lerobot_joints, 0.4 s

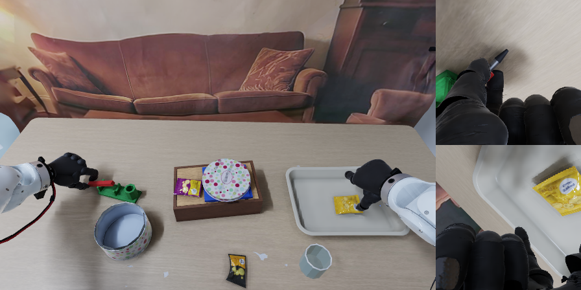R joints -90 -26 69 -96 -69 -2 17, 471 -428 86, 7 0 -100, -100 5 -7, 74, tips -20 -105 198, -14 -196 203, -6 -136 119, 4 -134 105, 26 -135 103. L joints 43 -49 -31 -28 67 -36 25, 562 395 16, -10 -38 -92, 96 -27 0, 10, tips 23 142 186, 22 163 182, -1 143 106, 14 142 90, 39 133 86. Camera 89 -14 686, 69 0 -73, -1 -100 -1
{"right_j1.pos": -90.0, "right_j2.pos": -26.0, "right_j3.pos": 68.5, "right_j4.pos": -95.7, "right_j5.pos": -68.6, "right_j6.pos": -1.5, "right_j7.pos": 16.6, "right_grip.pos": 82, "right_thumb_x.pos": -20.2, "right_thumb_y.pos": -104.7, "right_thumb_z.pos": 197.7, "right_index_x.pos": -13.5, "right_index_y.pos": -196.2, "right_index_z.pos": 202.7, "right_middle_x.pos": -5.7, "right_middle_y.pos": -135.8, "right_middle_z.pos": 118.8, "right_ring_x.pos": 4.1, "right_ring_y.pos": -134.5, "right_ring_z.pos": 105.0, "right_little_x.pos": 25.6, "right_little_y.pos": -135.4, "right_little_z.pos": 102.9, "left_j1.pos": 43.4, "left_j2.pos": -49.1, "left_j3.pos": -31.5, "left_j4.pos": -27.8, "left_j5.pos": 66.6, "left_j6.pos": -36.4, "left_j7.pos": 25.3, "left_grip.pos": 10, "left_thumb_x.pos": 22.9, "left_thumb_y.pos": 141.7, "left_thumb_z.pos": 186.4, "left_index_x.pos": 22.1, "left_index_y.pos": 163.2, "left_index_z.pos": 182.2, "left_middle_x.pos": -1.5, "left_middle_y.pos": 142.7, "left_middle_z.pos": 105.9, "left_ring_x.pos": 14.2, "left_ring_y.pos": 142.5, "left_ring_z.pos": 90.1, "left_little_x.pos": 39.4, "left_little_y.pos": 133.2, "left_little_z.pos": 85.8}

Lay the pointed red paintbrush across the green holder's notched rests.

{"right_j1.pos": -90.0, "right_j2.pos": -26.0, "right_j3.pos": 68.5, "right_j4.pos": -95.7, "right_j5.pos": -68.6, "right_j6.pos": -1.5, "right_j7.pos": 16.6, "right_grip.pos": 82, "right_thumb_x.pos": -20.2, "right_thumb_y.pos": -104.7, "right_thumb_z.pos": 197.7, "right_index_x.pos": -13.5, "right_index_y.pos": -196.2, "right_index_z.pos": 202.7, "right_middle_x.pos": -5.7, "right_middle_y.pos": -135.8, "right_middle_z.pos": 118.8, "right_ring_x.pos": 4.1, "right_ring_y.pos": -134.5, "right_ring_z.pos": 105.0, "right_little_x.pos": 25.6, "right_little_y.pos": -135.4, "right_little_z.pos": 102.9, "left_j1.pos": 46.5, "left_j2.pos": -45.0, "left_j3.pos": -32.7, "left_j4.pos": -38.9, "left_j5.pos": 64.8, "left_j6.pos": -31.0, "left_j7.pos": 18.4, "left_grip.pos": 0, "left_thumb_x.pos": 22.9, "left_thumb_y.pos": 141.6, "left_thumb_z.pos": 186.5, "left_index_x.pos": 22.1, "left_index_y.pos": 163.2, "left_index_z.pos": 182.3, "left_middle_x.pos": -1.5, "left_middle_y.pos": 142.7, "left_middle_z.pos": 105.9, "left_ring_x.pos": 14.2, "left_ring_y.pos": 142.5, "left_ring_z.pos": 90.1, "left_little_x.pos": 39.4, "left_little_y.pos": 133.2, "left_little_z.pos": 85.8}
